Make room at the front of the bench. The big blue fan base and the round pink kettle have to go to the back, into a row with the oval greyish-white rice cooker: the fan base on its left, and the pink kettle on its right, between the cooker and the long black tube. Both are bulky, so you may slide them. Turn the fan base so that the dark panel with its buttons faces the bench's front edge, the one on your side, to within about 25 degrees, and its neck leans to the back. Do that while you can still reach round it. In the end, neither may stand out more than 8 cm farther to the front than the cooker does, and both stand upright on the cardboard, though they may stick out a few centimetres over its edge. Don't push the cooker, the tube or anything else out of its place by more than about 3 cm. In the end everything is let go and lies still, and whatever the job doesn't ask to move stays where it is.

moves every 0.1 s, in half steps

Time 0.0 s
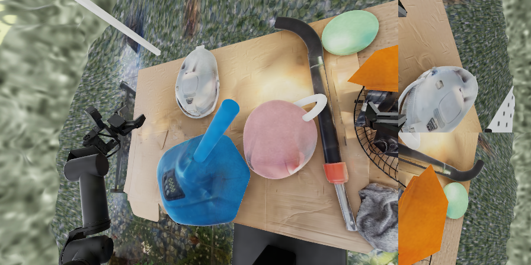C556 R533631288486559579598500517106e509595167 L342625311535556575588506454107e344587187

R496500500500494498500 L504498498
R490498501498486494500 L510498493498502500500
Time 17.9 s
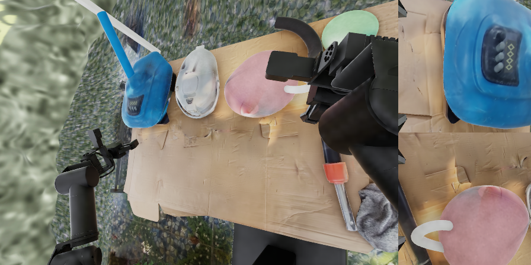C556 R493632291463592511530501595085e534578205 L305648283503582557600501494106e338582179

hold
hold
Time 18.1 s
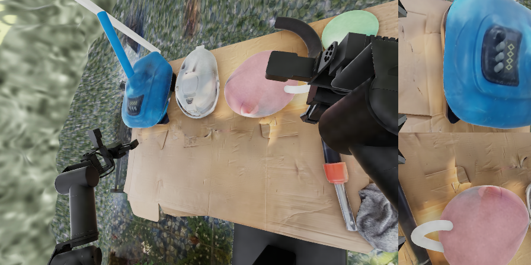C556 R493632291463592511530501595085e534578205 L305648283503582557600501494106e338582179

hold
hold
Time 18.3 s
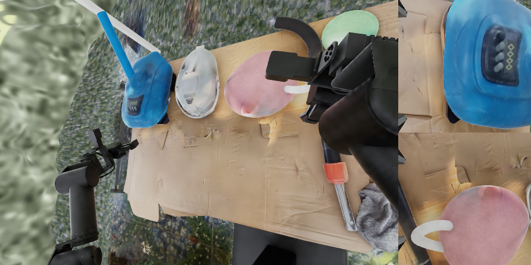C556 R493632291463592511530501595085e534578205 L305648283503582557600501494106e338582179

hold
hold
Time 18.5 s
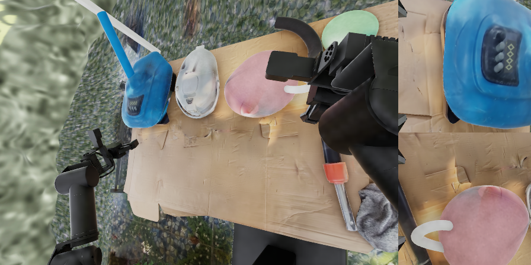C556 R493632291463592511530501595085e534578205 L305648283503582557600501494106e338582179

done
